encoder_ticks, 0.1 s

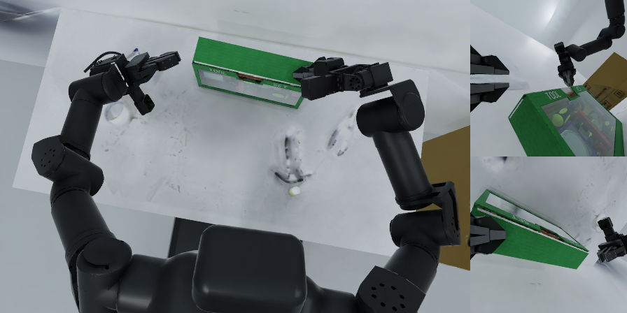R joints -40 -33 37 -96 16 8 71, 520 -73 228, 21 62 -76, 84 29 47, 0. L joints 140 140 137 -43 -99 -20 89, 506 258 220, 29 -89 37, 73 -4 -68, 13. Camera 153 29 1191, 13 3 -99, 17 -98 0
1589,1669,2470,955,2228,2139,2860,0,3639,3646,3610,1563,922,1815,3066,13

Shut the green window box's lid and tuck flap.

1582,1649,2447,917,2210,2161,2888,0,3639,3646,3610,1563,922,1815,3066,13
